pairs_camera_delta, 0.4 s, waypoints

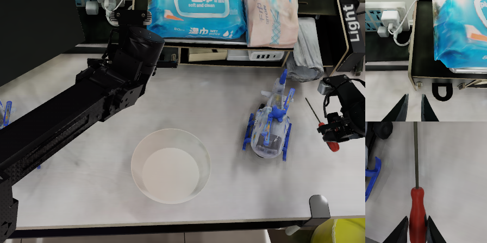R 314 34 883, -28 41 87, 92 -16 37, 19. L -99 -143 865, -5 -45 89, 100 2 7, 16. Camera 849, 5 -45 -89

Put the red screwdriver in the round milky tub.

R: position x=-21 y=-1 z=-82 rotation rx=+4.3 ry=-3.0 rz=-4.1 grip=-19 | L: position x=-4 y=-2 z=+2 rotation rx=-0.2 ry=+1.1 rz=+1.2 grip=+1
